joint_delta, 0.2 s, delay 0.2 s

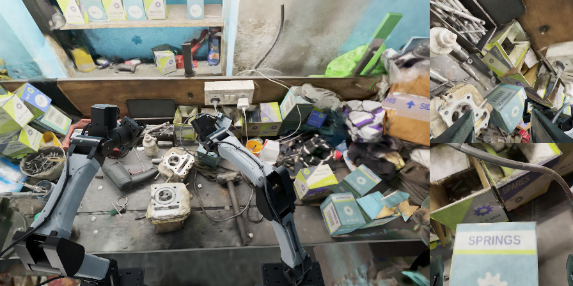R joints 35 127 114 -46 31 54, 493 -66 146, 67 -16 -73, -39 -91 -16, 97. L joints -10 88 90 -44 10 -59, 420 208 291, 69 -30 -66, 41 -58 70, 43. Camera -98 -24 965, 57 -3 -82, -3 -100 1

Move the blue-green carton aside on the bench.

R509472495504516529501 L500500500500500500501
